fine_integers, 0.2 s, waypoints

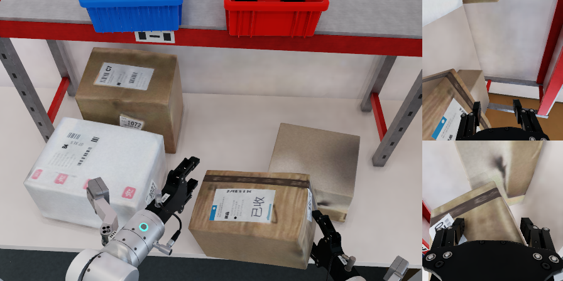R 481 -196 107, 88 40 -24, -29 6 -96, 72. L 510 54 237, 88 -39 -26, 26 -5 96, 50. Camera 107 -17 868, 61 5 -79, 9 -100 0
48075,-19562,10731,-14761,11474,-6806,7170,50993,5359,23739,15655,10897,7648,4954

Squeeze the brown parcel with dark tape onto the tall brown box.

48137,-19594,10795,-14737,11438,-6805,7168,51005,5400,23763,15645,10890,7658,5005
